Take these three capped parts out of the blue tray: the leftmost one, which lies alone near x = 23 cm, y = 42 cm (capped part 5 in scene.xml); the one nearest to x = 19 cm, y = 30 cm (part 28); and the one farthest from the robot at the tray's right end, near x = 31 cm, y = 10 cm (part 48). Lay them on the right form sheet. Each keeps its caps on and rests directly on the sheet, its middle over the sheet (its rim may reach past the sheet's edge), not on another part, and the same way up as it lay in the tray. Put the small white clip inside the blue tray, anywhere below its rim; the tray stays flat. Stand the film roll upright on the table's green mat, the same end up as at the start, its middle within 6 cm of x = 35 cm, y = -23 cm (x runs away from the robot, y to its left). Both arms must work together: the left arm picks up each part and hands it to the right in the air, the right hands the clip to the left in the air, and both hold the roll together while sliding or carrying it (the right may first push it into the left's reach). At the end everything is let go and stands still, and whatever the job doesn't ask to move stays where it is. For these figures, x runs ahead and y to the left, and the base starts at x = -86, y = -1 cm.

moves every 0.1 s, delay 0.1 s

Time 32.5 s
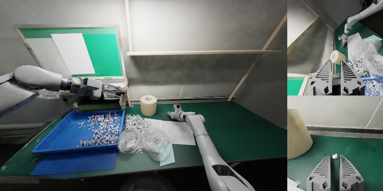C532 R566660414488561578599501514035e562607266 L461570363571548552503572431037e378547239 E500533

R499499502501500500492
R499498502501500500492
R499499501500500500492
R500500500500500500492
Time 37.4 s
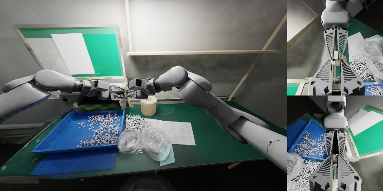C532 R468570364427549548500430571018e589578301 L468574368571548552502572431037e378543244 E500533

L499501501500500500495
L500500500500500500495
L500500500501500500492
L500499500501500500492
L500500500500500500492
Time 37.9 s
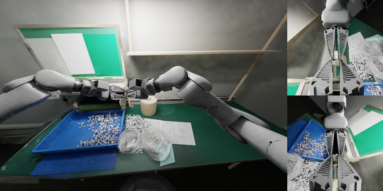C532 R468570364427549548500430571018e589578301 L468574368571547552503572431028e378543244 E500533

L500500500500500500492
L500500499500500500492
L500500499500500499492
L500500500500500499495
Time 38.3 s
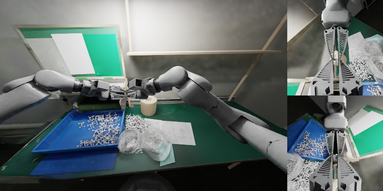C532 R468570364427549548500430571018e589578301 L468574368571547552503572431021e378543244 E500533

L500500500500500500495
L501500500500501500506
hold
hold
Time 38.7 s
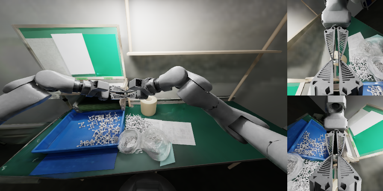C532 R468570364427549548500430571018e589578301 L468574368571547552503572431021e378544244 E500533

hold
hold
L500500499500500500514
L500500499500500500510
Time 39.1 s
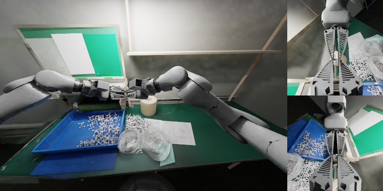C532 R468570364427549548500430571018e589578301 L468574368571547552503572431025e378544244 E500533

L500500500500500500506
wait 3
L499501500
L498501501
L498501501500500500495
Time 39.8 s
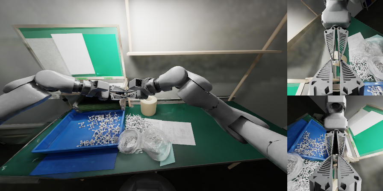C532 R468570364427549548500430571018e589578301 L468574368571547552503572431030e378544244 E500533

L499501501500500500495e501509501
L499501500500500500492e501509501
L499499501500499500492
R500500500500500500495 L499500501500499501492
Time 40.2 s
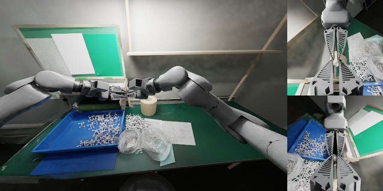C532 R468570364427549548500430571012e589578301 L468574368572547552503572431021e378546244 E500533

R500500500500500500495 L500501501500499500492
R500500500500500500495 L499500501500500500493
L499500501500500500495
L500500500500500500495
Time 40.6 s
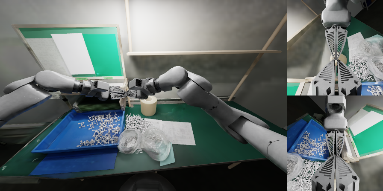C532 R468570364427549548500430571000e589578301 L468574369571547552503572431008e378546244 E500533

L500500499500500500495
hold
hold
hold
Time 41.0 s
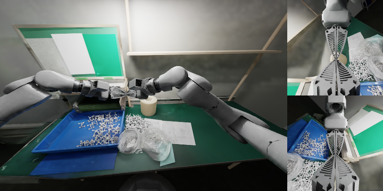C532 R468570364427549548500430571000e589578301 L467574368571547552503572431000e378546244 E500533

hold
hold
hold
hold
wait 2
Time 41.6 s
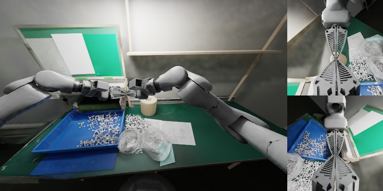C532 R468570364427549548500430571000e589578301 L467574368571547552503572431000e378546244 E500533

hold
R502498498500500500522 L498498498500500500519
R504497497500500500522 L496497497500500500519
R505496496500500500515 L495497496500500500515
R505498496 L495498496e501511498
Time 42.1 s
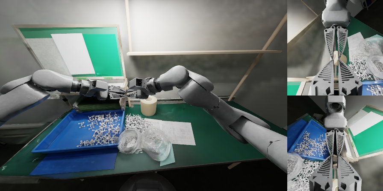C532 R468569364427548549500429571020e589578301 L466573368571547552503573431017e378547244 E500533

R505499496 L496498496e501511498
R505499496 L497495498
R504500497 L498496498
R504501497499500500522 L498498498500500500520
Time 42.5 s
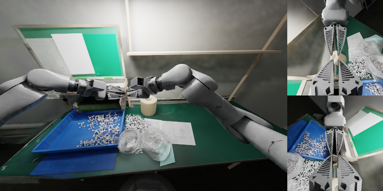C532 R470567363427548549500429570021e590578301 L465572366571547552503573431018e378549242 E500533

R504501497499500500522 L497499498500500500520
R503501496499500499513 L497498498500500500512
R503500496 L498499498
R503499497 L498499498
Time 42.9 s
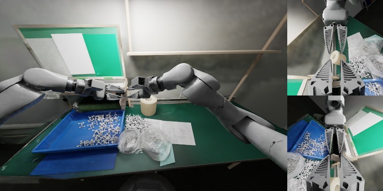C532 R471567362427549549500429571043e591577301 L463571365571547552503573431037e378550241 E500533

R502500498 L498499498
R502499498 L499498498
R503499498 L499498498
R503499498 L499498498
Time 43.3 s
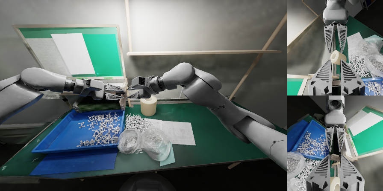C532 R471567362427549548500429571043e591577301 L463571365571547553503573431037e379550241 E500533

R503499498 L499499498
R503500497 L499499498e499494497
R503500498 L499498498e499493497
R502500498 L499499498
